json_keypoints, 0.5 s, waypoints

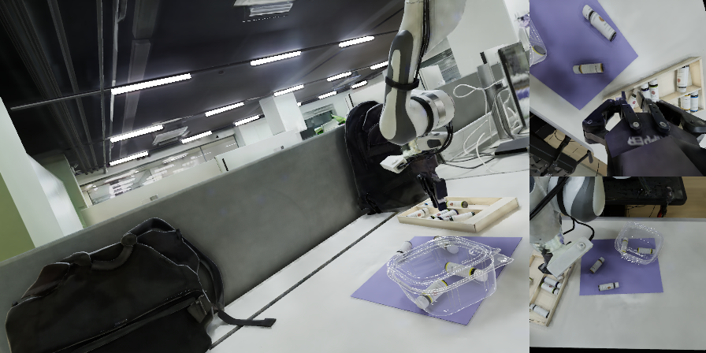R 553 -218 80, 1 -1 -100, 75 -66 1, 31. Camera 70 576 393, 86 -51 -6, -49 -79 -37
{"arm": {"points": [552.0, -216.7, 199.8, 534.1, -201.1, 79.5, 572.5, -234.6, 80.2]}}

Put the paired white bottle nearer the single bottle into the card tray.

{"arm": {"points": [582.3, -119.1, 201.9, 552.8, -118.2, 82.0, 610.9, -119.8, 81.8]}}
